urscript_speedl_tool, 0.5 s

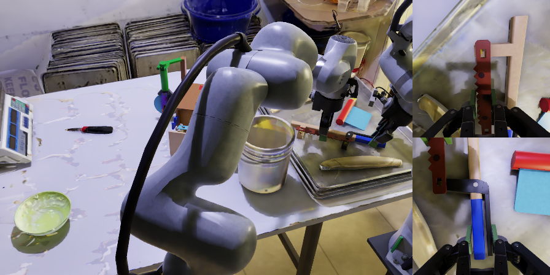R 547 919 1083, -38 91 15, 39 1 92, 32. L 378 898 1087, 0 100 -1, 37 1 93, 25. Camera 966, -1 64 77, 100 1 0

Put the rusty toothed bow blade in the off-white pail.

speedl(in_tool([-0.001, 0.000, 0.000, 0.00, 0.00, 0.00]), a=5) # right
rq_move(254) # right
speedl(in_tool([0.025, -0.033, -0.125, -0.01, -0.17, 0.00]), a=5) # left
rq_move(254) # left
